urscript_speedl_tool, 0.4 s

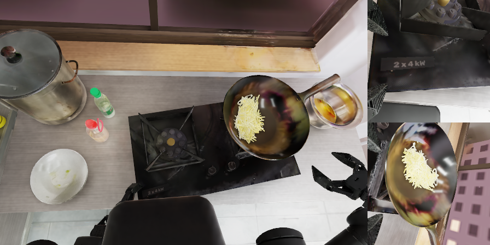R 540 731 145, -40 56 73, 87 -1 49, 95. L -88 936 17, 33 82 46, 20 42 -89, 79. Camera 1076, 7 94 34, 100 -8 0

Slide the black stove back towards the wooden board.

speedl(in_tool([0.000, 0.000, 0.000, 0.00, 0.00, 0.00]), a=5) # right
rq_move(0) # right
speedl(in_tool([0.016, 0.015, -0.004, -0.01, 0.01, 0.02]), a=5) # left
rq_move(40) # left
